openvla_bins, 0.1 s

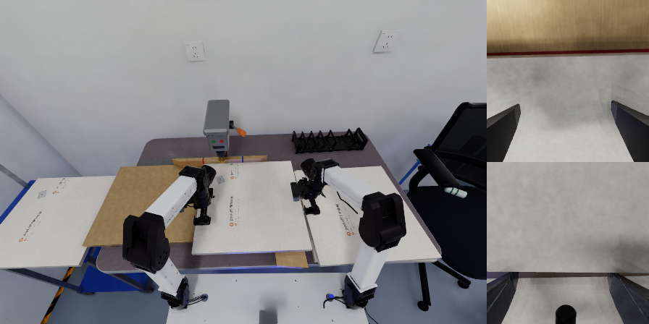R 259 184 879, -12 68 73, -2 -73 68, 84. L -149 209 831, 1 68 74, -3 -74 68, 87. Camera 863, -3 -67 -75

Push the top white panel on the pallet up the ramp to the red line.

130 122 122 132 125 137 245 128 131 132 127 128 128 255
